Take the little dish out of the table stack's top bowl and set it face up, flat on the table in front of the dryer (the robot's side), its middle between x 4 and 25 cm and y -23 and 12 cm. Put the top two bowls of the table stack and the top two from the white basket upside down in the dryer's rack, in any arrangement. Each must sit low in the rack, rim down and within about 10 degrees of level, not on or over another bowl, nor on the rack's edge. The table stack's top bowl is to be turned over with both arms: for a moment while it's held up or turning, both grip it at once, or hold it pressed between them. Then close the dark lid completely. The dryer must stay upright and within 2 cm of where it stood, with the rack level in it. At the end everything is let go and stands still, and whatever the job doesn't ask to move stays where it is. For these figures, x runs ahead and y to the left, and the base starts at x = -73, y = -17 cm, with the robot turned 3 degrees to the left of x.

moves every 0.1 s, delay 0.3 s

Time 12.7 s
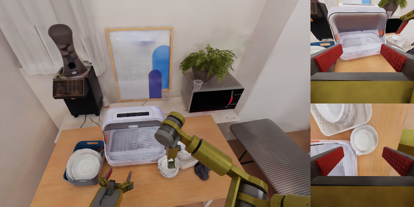C541 R515681350499599514511514402084e570617290 L460669330514535593599499486085e409626184 E500541

hold
hold
hold
R500506504499501500460
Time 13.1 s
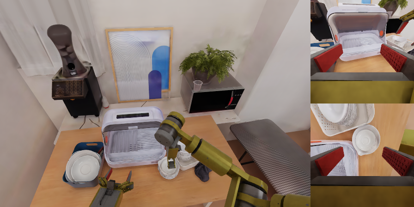C541 R514687353499599514511514402084e568624293 L458676334515535592599499485085e406633188 E500541

R501512507499501500460
R503513509498500500460
R503513509498500500460e513489517
R503513509498500500464e515488518
R505513510499500499477
R504513509499501500495
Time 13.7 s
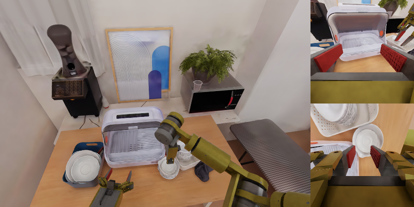C541 R514692355499599512510512401036e568622294 L458676334515535592599499485085e406633188 E500541

R503513508498500500500
R503513508e502486512
R502512509498500500500e502485513
R503507506
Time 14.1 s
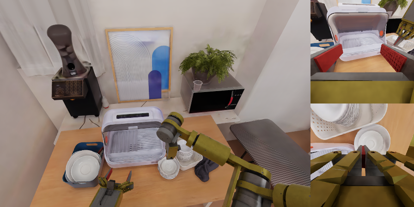C541 R515698359499600510510510401000e571619299 L458676334515535592599499485085e406633188 E500541

R501501501
hold
hold
R500506502
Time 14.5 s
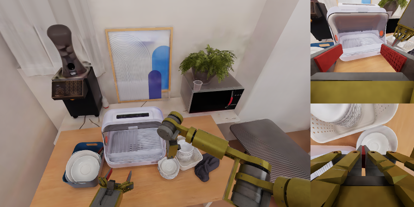C541 R517703362499600507510507401000e571614303 L458676334515535592599499485085e406633188 E500541

R499513504
R499514503501500499500
R499512502
R500510499
R501507497
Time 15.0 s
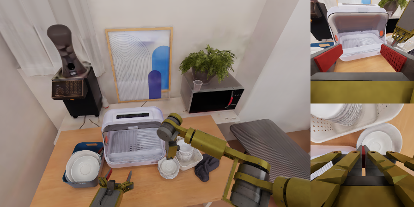C541 R516706363499600507510507401000e570613303 L458676334515535592599499485085e406633188 E500541

R500506496
R500506495e504501501
R501505495e505502500
R502504495
